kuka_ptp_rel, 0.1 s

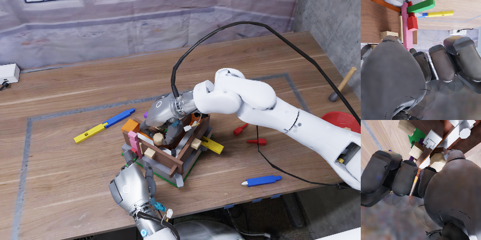R joints -18 -37 -49 -111 -34 7 54, 476 56 161, -4 5 -100, -72 -69 -1, 29, tips -31 -139 247, -31 -179 250, -8 -135 151, 11 -139 143, 32 -146 135. L joints 86 16 41 -127 68 54 28, 421 120 158, 77 -18 -61, 54 70 47, 25, tips -21 150 239, -20 182 240, 0 141 147, 18 144 139, 35 150 128. Camera 48 86 883, 55 -12 -83, -21 -98 0

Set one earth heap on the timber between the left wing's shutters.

R: PTP_REL {A1 -0.27, A2 -0.04, A3 -0.16, A4 0.23, A5 -0.31, A6 0.16, A7 -0.47}
R: GRIP(0.0)
L: GRIP(24.5)
